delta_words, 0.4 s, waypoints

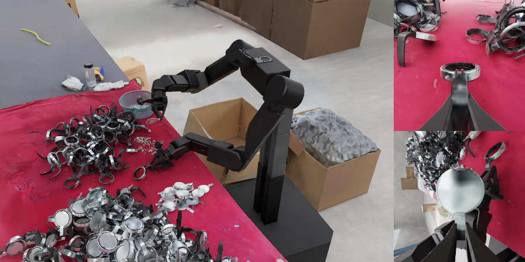R -172 1016 1598, 12 48 -87, -23 86 45, 11. L -212 1198 1447, -79 41 -45, -50 -1 87, 16. Camera 1233, 0 56 83, 100 0 0

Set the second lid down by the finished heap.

R right 0 close 11 L right 1 near 6 tipaway 0 close 16
